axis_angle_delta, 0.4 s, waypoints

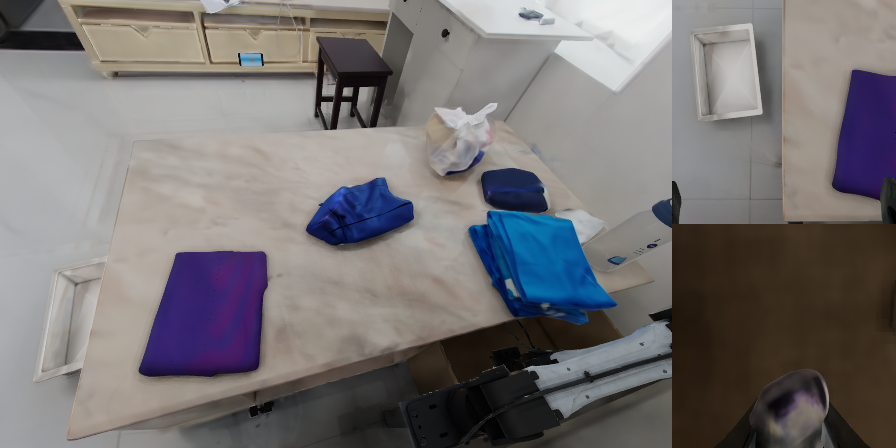R 46 -574 207, 23 -28 -93, -97 1 -24, 25. L 275 336 756, 47 0 -88, 2 -100 1, 98. Camera 55 -1 1011, 54 -24 -80, -25 -96 12

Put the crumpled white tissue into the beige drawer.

right position: 0.7 -6.6 -6.7; rotation: -0.94 -0.23 -0.25 11.1; gripper: 2.3
left position: 0.0 0.0 0.0; rotation: 0.13 -0.96 0.25 0.1
